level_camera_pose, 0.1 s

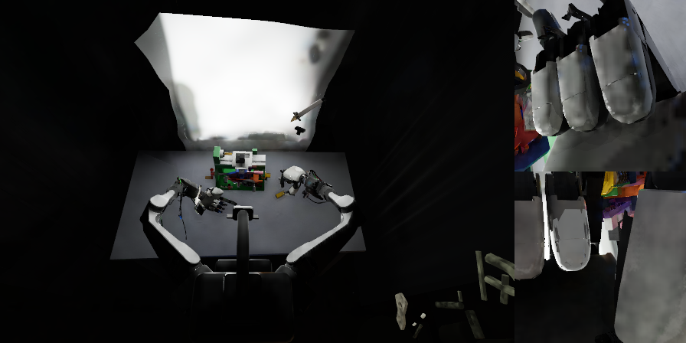R 173 1256 632, -67 65 -36, 48 1 -88, 27, tips 39 101 69, 43 48 74, 26 76 4, 40 74 -8, 53 73 -26. L -111 1170 531, 85 -49 19, 51 85 -11, 88, tips 30 -133 73, 32 -18 78, 20 -73 12, 33 -72 -2, 47 -71 -16. Camera 1301, 2 86 51, 100 -2 0
R543814408433565464548501412027t500500500i500500500m500500500r500500500l500500500 L472793383585451519551585489088t500500500i500500500m500500500r500500500l500500500

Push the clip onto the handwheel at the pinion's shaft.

R542818407433564463549501413033i500501500 L472793383585451519551585489094t500501500i500499500
